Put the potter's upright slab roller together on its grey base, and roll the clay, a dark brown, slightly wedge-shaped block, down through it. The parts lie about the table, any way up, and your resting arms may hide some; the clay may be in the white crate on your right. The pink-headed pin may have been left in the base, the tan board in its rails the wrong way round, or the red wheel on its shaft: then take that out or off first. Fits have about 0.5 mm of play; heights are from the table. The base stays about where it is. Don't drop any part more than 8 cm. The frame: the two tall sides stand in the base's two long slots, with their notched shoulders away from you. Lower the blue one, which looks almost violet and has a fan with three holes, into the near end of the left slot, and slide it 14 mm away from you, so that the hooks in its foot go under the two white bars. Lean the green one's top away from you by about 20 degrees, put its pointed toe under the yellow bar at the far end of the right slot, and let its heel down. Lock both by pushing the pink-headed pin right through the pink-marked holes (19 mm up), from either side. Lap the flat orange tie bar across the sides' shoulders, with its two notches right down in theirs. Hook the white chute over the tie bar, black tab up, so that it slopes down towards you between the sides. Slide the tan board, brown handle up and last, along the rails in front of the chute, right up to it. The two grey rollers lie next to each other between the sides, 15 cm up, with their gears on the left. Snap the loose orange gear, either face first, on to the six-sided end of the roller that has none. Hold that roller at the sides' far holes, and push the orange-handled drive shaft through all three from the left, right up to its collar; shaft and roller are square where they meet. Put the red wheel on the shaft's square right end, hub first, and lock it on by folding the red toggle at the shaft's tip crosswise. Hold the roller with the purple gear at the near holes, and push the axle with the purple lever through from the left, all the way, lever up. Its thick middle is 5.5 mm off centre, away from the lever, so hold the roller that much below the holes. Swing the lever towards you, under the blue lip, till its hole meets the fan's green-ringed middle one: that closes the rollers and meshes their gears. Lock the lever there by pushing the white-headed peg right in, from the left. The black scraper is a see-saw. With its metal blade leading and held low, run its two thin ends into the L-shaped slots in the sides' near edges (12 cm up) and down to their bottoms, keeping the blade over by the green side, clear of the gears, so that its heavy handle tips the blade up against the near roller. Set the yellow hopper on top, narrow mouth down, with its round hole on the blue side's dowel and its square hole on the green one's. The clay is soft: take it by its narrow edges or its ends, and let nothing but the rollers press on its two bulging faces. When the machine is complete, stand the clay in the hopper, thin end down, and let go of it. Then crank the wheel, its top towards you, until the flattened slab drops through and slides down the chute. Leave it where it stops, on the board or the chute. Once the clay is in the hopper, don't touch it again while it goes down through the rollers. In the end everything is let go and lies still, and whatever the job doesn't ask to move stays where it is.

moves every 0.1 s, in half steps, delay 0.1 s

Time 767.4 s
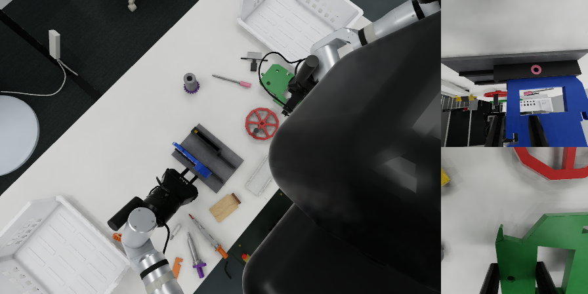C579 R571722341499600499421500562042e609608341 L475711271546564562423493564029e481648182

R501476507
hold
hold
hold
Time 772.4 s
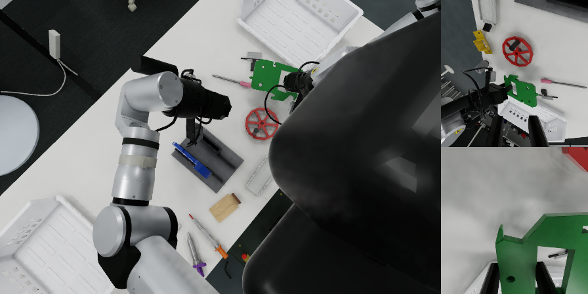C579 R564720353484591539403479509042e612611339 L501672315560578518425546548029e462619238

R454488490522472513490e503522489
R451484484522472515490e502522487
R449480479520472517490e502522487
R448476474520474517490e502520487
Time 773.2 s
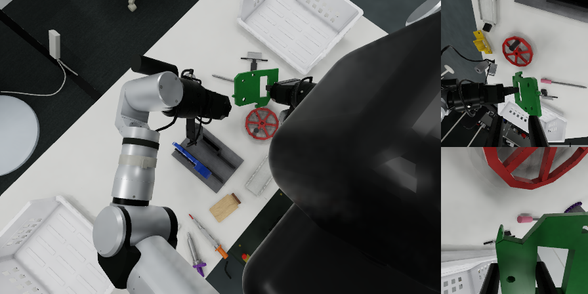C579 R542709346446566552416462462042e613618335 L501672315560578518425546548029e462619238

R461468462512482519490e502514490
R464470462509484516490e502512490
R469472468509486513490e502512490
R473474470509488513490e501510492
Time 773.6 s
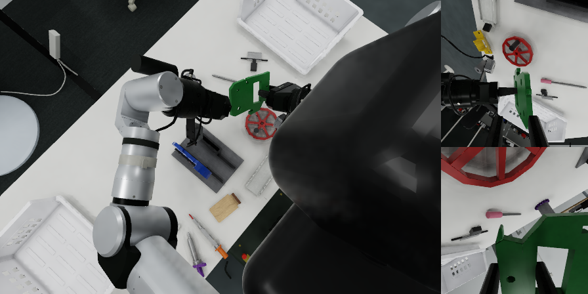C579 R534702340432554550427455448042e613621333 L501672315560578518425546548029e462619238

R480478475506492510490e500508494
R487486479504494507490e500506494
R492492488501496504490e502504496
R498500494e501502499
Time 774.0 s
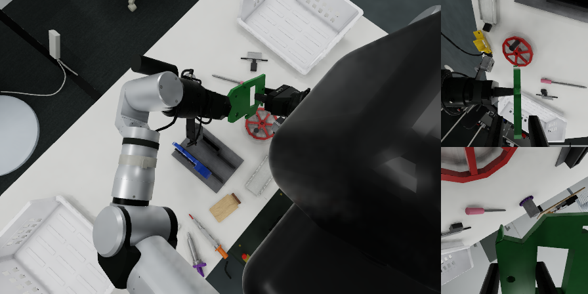C579 R531698336426547548433453442042e613622332 L501672315560578518425546548029e462619238

hold
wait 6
L507508502500500500493
L511514503500500500493
L514518504
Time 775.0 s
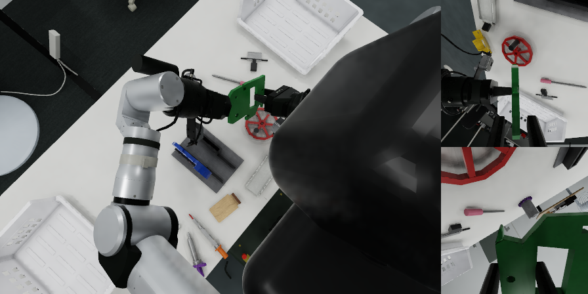C579 R530698335425547547434453442042e614623331 L502672315559578518425546548024e462620239

L511518503
L510514502
L508512501
L508514501
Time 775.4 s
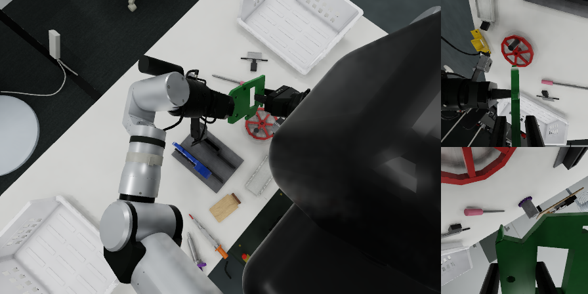C579 R530698335425547547434453442042e614623331 L504675316559578518425546548022e464621240

L508514501
L508512501
L507510499
L507510499
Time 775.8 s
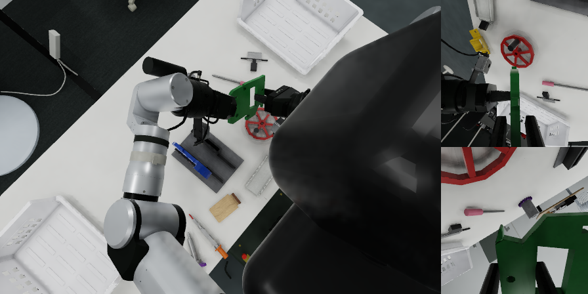C579 R530698335425547547434453442042e614623331 L505677317559578518425546548022e465622240

L507510499
L506508500
L504508499
L504508499
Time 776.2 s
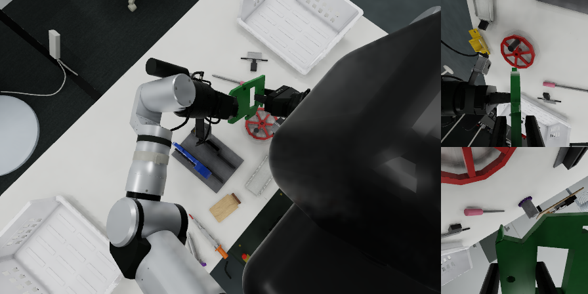C579 R530698335425547547434453442042e614623331 L506679317559578518425546548022e466622241

L506508500e497494503
L506508500e497494503
L501506499
L503506500
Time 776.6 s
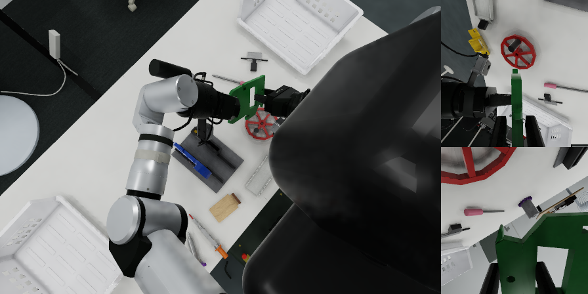C579 R530698335425547547434453442042e614623331 L508680317560578518425546548022e466622241

L503508500
L506508500
L504506499
L501504499499500499478
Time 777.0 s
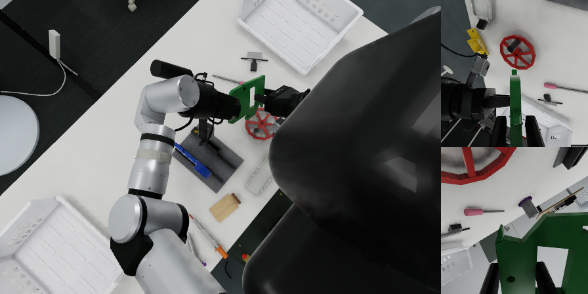C579 R530698335425547547434453442042e614623331 L508681317559578518425546548022e467622241

L499502499499500499478
L501500499500500500491
L501500499500500500490
L500500500500500500490
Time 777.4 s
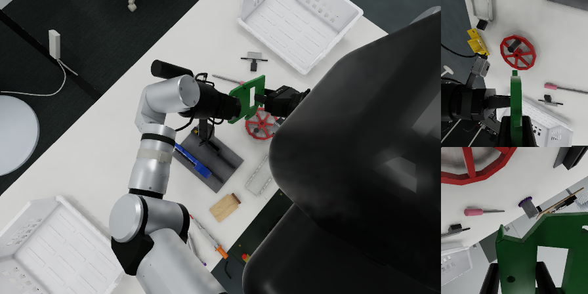C579 R530698335425547547434453442042e614623331 L508681317560578518425546548010e467622242

hold
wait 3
R500498500500500500514
R500498500500500500510
R500500500500500500508
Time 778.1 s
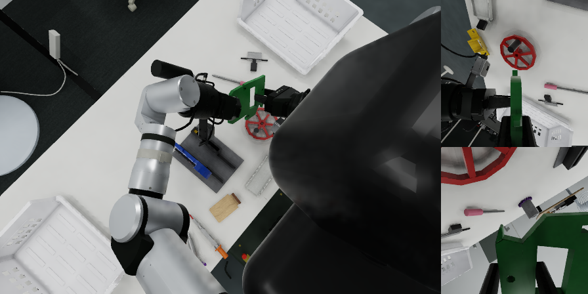C579 R530698335425546547434453442046e614623331 L508681317560578518425546548010e467622242

hold
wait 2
R512494495
R519490488
R525490483
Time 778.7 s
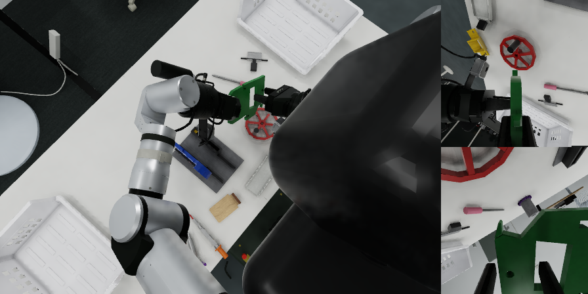C579 R532697334425546548434453442051e615622331 L508681317560578518425546548010e467622242

R524490484
R531480481
R538468474
R529446482
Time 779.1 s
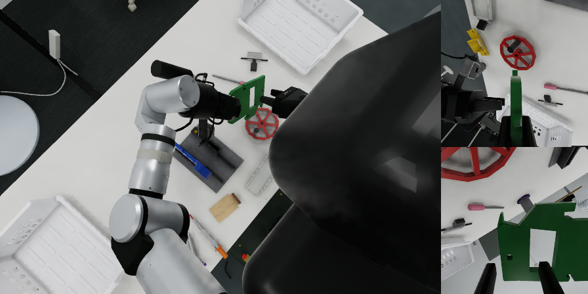C579 R536693331425546548434453442051e617619332 L508681317560578518425546548010e467622242

R515428492
R504452499
R504488499
R504502499
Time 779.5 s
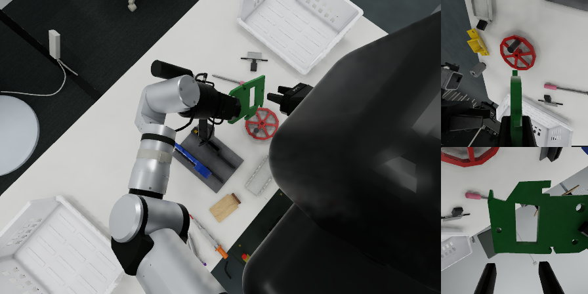C579 R538683330425546547434453442051e620611333 L508681317560578518425546548010e467622242

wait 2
R503504500497502500500e501500499
R504508504490508501500e503500497
R507516507479516503500e506502495
R508522509468524507500e507502493
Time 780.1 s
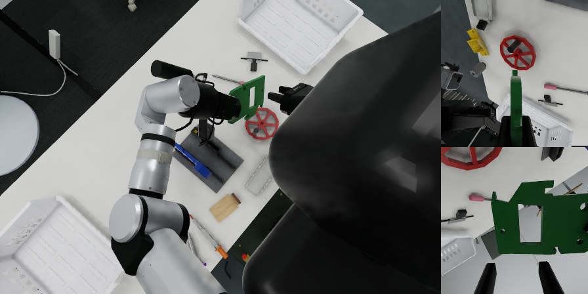C579 R539684331427548548432450447051e621611333 L508681317560578518425546548010e467622242

R511526512460532506500e510502491
R512528511451538508500e512500489
R514530509445544514500e513500488
R517530507442550516500e515500487
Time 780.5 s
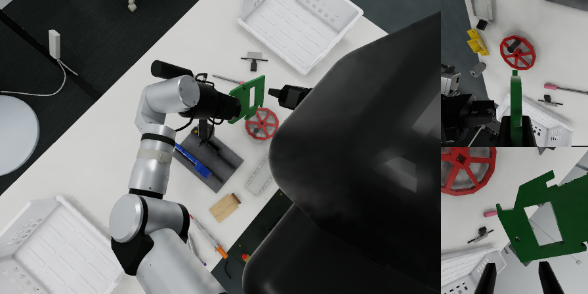C579 R542690333436560548427434485051e623611331 L508681317560578518425546548010e467622242

R515528502440556516500e518500484
R513522497437558519500e518500484
R509516492435562523500e521496484
R508510491435564523500e519494483
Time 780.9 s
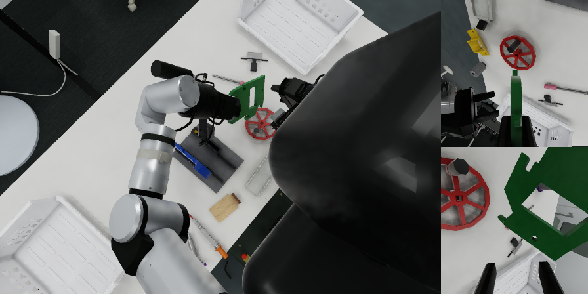C579 R545695334446573542443432546051e626611329 L508681317560578518425546548010e467622242

R502502487436564525500e519494483
R498494486438564526500e519492483
R495488486442562525500e518492484
R492482488446558524500e516490485
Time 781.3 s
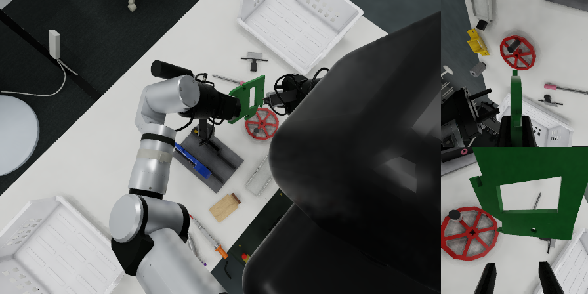C579 R545695331449581530488459590051e630610326 L508681317560578518425546548010e467622242

R488478489450552523500e516490485
R488476492456546520500e515492487
R489478494462540518500e513492488
R490480495469532514500e510492491
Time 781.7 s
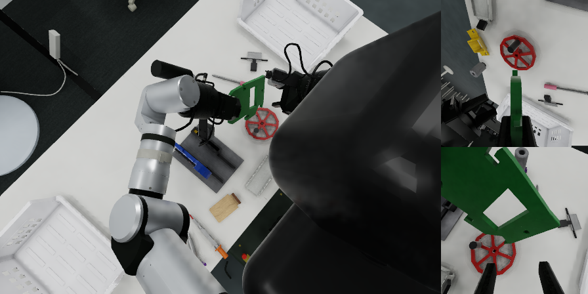C579 R542691330446581521528494596051e633608323 L508681317560578518425546548010e467622242

R492484497477524510500e507494493
R496488498487514506500e506496495
R499494499494504502500e503498497
hold
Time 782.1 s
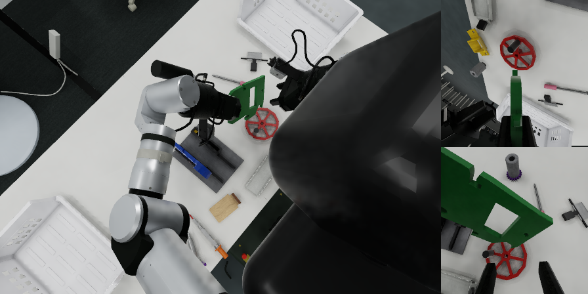C579 R541688329444581518541509591051e634607322 L508681317560578518425546548010e467622242

hold
hold
hold
R498504494493506504500e502508493
R494510478474522510500e505518482
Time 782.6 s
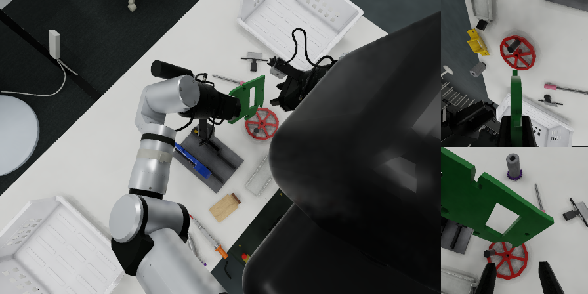C579 R541688329443581517542511590051e635607321 L508681317560578518425546548010e467622242

R490518461451544514500e507530472
R479518449431560519500e508540461
R469510444418568525500e510546451
R463500455415574528500e509544444
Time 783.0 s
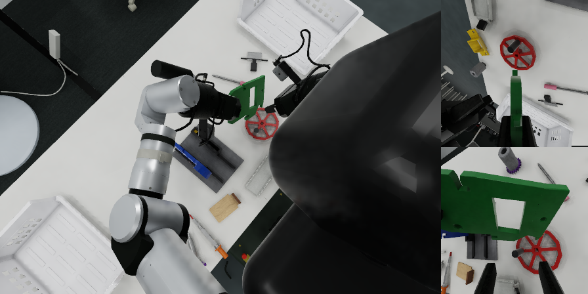C579 R537691320437578504565549559051e636613315 L508681317560578518425546548010e467622242

R464496468416576526500e506542444
R466492482425568524500e503538449
R474492491441552518500e501528459
R486494499465532512500e500518473
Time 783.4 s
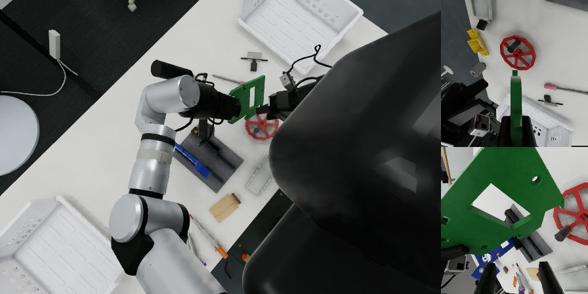C579 R530689314424565498565575486051e637621306 L508681317560578518425546548010e467622242

R496498501487512506500e501506489
hold
hold
hold
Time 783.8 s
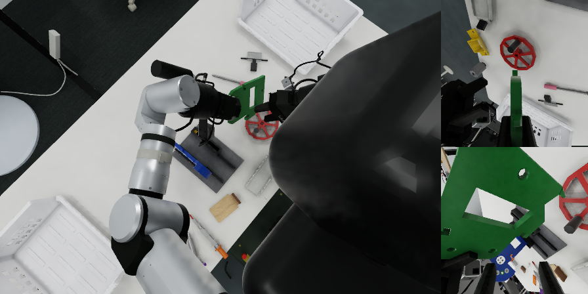C579 R529689313421562498560575472051e637622303 L508681317560578518425546548010e467622242

hold
L499500499501502501490e499500499
L497502497507512507490e497494503
L493506495513524518490e494486505
L488506495518536527490e491478508
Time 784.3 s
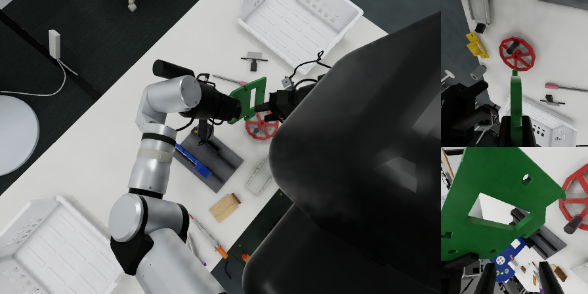C579 R529689314421562498560575472051e637622303 L508682317558580516427541554010e467621242

L481504493522548534490e489472512
L474506491525556540490e487466512
L469506490526564541490e487462512
L462508488523570544490e487458512
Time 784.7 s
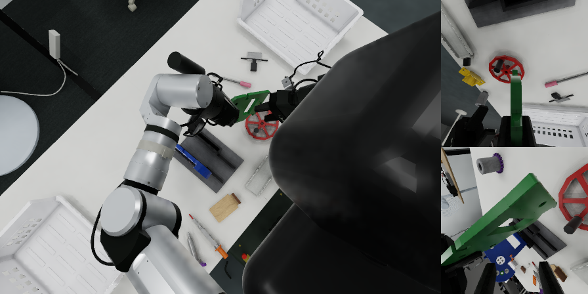C579 R529689314421562498560575472051e637622303 L505683315542590512447514583010e465615244

L454508487521572545490e487456512
L450504486519574545490e487454509
L446502484513574545490e488454508
L444500485510572542490e491454508
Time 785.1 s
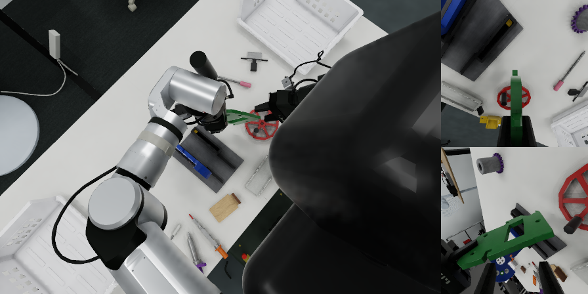C579 R529689314421562498560575472051e637622303 L496685311517598509499491600010e462607246

L441500485508568539490e490456506
L441498485502560536490e491460505
L448496487499552533490e496466504
L457494490498542525490e494472502
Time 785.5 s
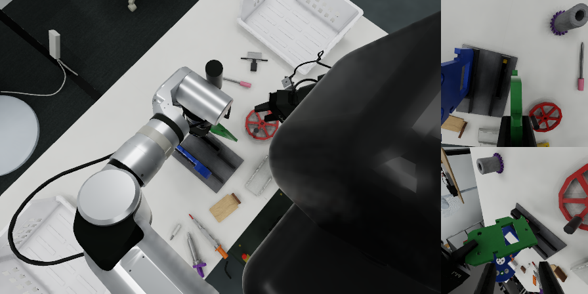C579 R529689314421562498560575472051e637622303 L486686308495599510547493588010e461599248

L465494491499530517490e494478500
L476496497499518511490e496486498
L487498501500508506490e500494500
L496498501
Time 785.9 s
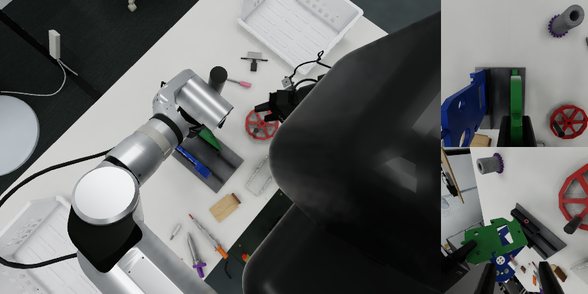C579 R529689314421562498560575472051e637622303 L480685306487599511564500577010e460595248

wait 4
L497502500
L497506500
L497510500
L500510500
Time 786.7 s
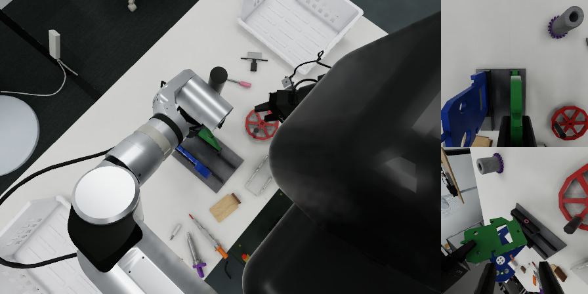C579 R529689314421562498560575472051e637622303 L480685307486598511564501577010e460595248

L501510499
L501510499
L500512500
L500510500
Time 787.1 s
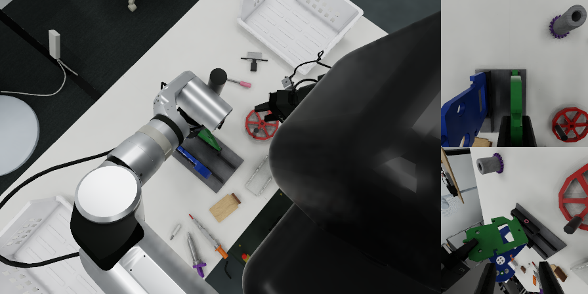C579 R529689314421562498560575472051e637622303 L480687307486598511564501577010e461596248

L501510499
L500512497
L500512497
L499510499
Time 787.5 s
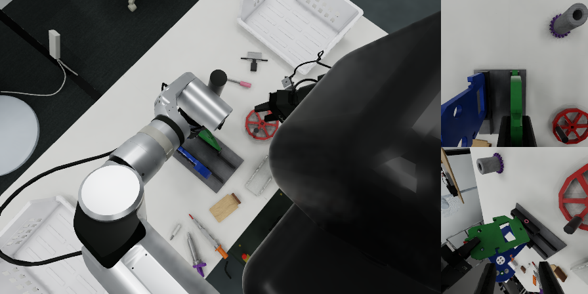C579 R529689314421562498560575472051e637622303 L480688307486598511564500577010e461597248

L499510499
L500512497
L500512497
L500512497
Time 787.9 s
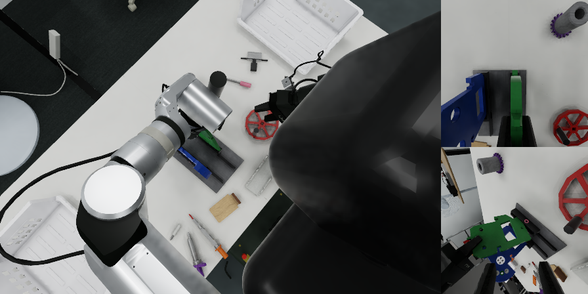C579 R529689314421562498560575472051e637622303 L480690307486598511564500577010e461598248

L499512499
L500512497
L500510497
L500510497
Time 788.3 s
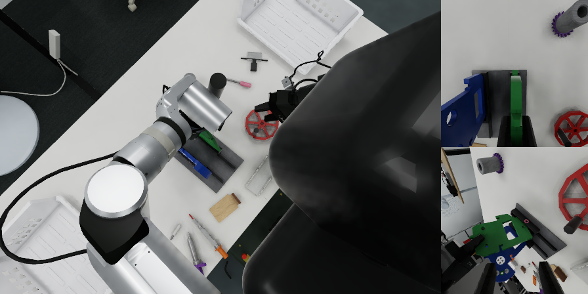C579 R529689314421562498560575472051e637622303 L480692307486598511564500577010e462599249

L499508499
L499506499
L501504499
L500502497
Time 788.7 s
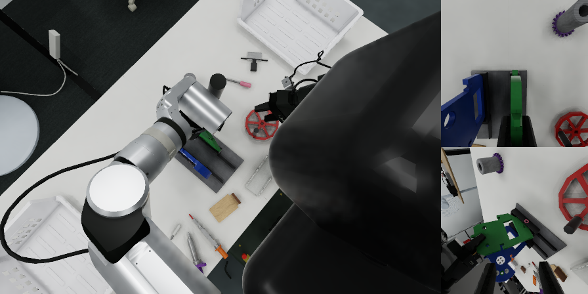C579 R529689314421562498560575472051e637622303 L480693307486598511564500577010e462600249

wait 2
L493502504501498499490
L488502508
L490500506503500503490
L494500505504500504490
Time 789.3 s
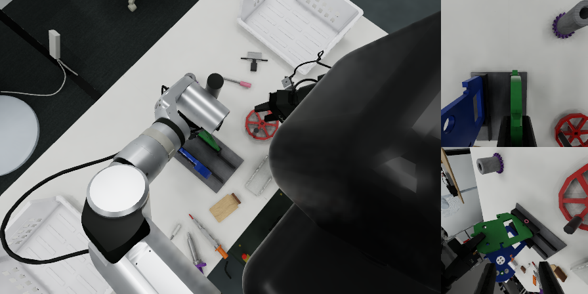C579 R529689314421562498560575472051e637622303 L479693307486598512564500577010e462600248

L501500499507500507490
L507500493508500509491
L510500491508502509490
L510500491508500509491
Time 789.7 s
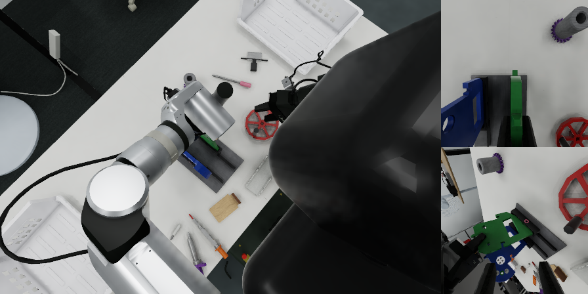C579 R529689314421562498560575472051e637622303 L479693307481597516564500577010e462600248

L512502489508500512490
L513502491508500512490
L509502495504502504490e498516494
L506502495504502504491e496520490
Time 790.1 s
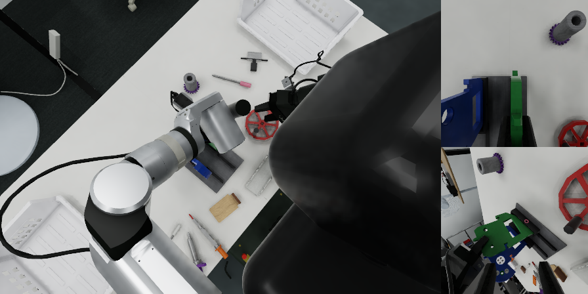C579 R529689314421562498560575472051e637622303 L482693305474594522564500576010e462601249

L509502492505498506491
L510502491504500504490
L509502492504500504490
L507504493504500504490
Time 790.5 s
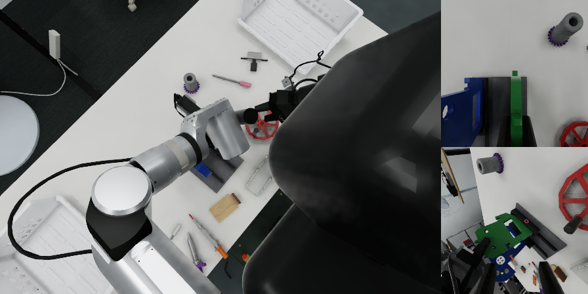C579 R529689314421562498560575472051e637622303 L483694304470592525564500577010e462603248

L509504495504500504490
L509502495504500504490e500520494
L507502493504500504490e501522492
L507504493
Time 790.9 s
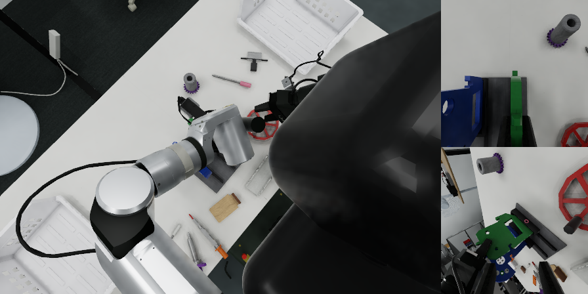C579 R529689314421562498560575472051e637622303 L484694303467590528564500577010e463605247

L506504495503500503490
L507504493504500504490
L507504496
L507504496503500503490
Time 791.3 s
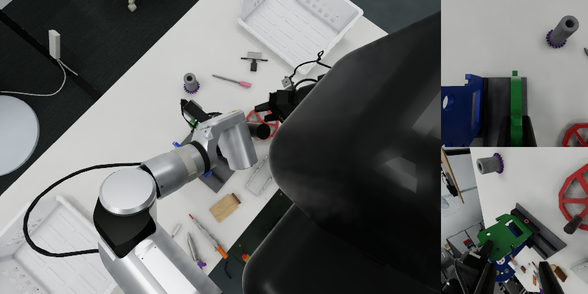C579 R529689314421562498560575472051e637622303 L485694302465589530564500577010e463607247

L506504495e502520493
L507504493503500503490e503524492
L507506493503500503490
L507504496
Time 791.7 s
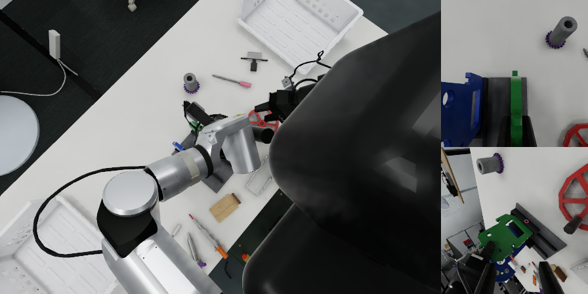C579 R529689314421562498560575472051e637622303 L486695301462587532564500577010e463610246

L504504496
L503502497
L503502497
L503502497
L503502497
L503502497
L503502497
hold
L501502499500500500514
L501502499500500500509
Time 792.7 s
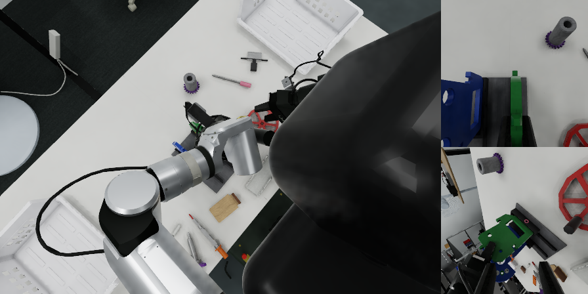C579 R529689314421562498560575472051e637622303 L486695301462587532564500577011e464610246

L500500500501500501506
L498498504
L497498503
hold
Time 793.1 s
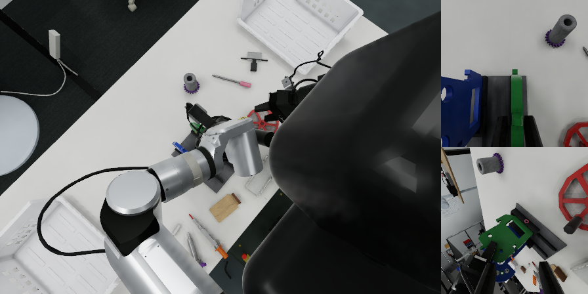C579 R529689314421562498560575472051e637622303 L487695301462587533564500577019e464610246

L504482496
L513464488
L519456488
L519454488
L510472494
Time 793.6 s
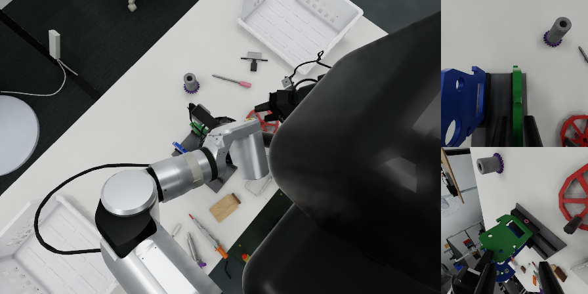C579 R529689314421562498560575472051e637622303 L490688297461586532564500577019e463608247

L503490500
hold
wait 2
R499504501499502499500e498506494
R499510508496504496500e495510497
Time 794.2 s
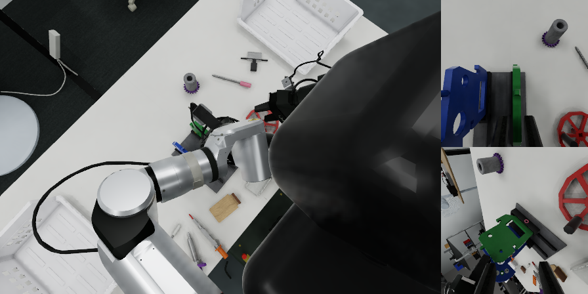C579 R529689314422562498560575472051e637623303 L491687297461586533564500577019e463607247

R498520518493508493500e489514502
R497528530489514491500e483518507
R497534535487518488500e480524510
R497542542484522485500e474528513
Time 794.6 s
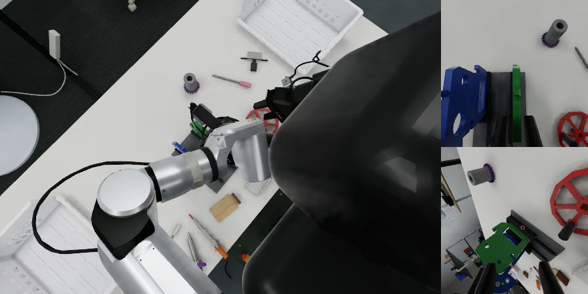C579 R529695319427568500562567459051e634626304 L491687297461586533564500577019e463607247

R494544551483526483500e468532515
R492546558478530482500e462534518
R492544560478534482500e456534520
R492544563478538482500e453534520
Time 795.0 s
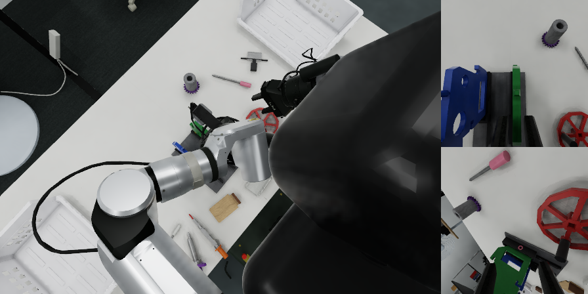C579 R529704328436577503560552439051e628632306 L491687297461586533564500577019e463607247

R492542563477542480500e449532521
R491540565477546480500e443532524
R488534562478546482500e441528523
R488530556478548482500e441526523
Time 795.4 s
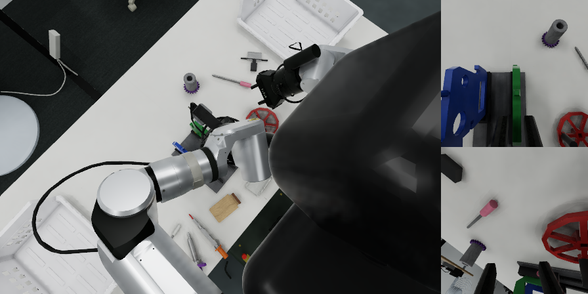C579 R529714340451587507542531414051e618638311 L491687297461586533564500577019e463607247

R487524552478550482500e439522522
R487518546480548483500e441518521
R488514540484548485500e442514519
R490512533485546486500e447510518
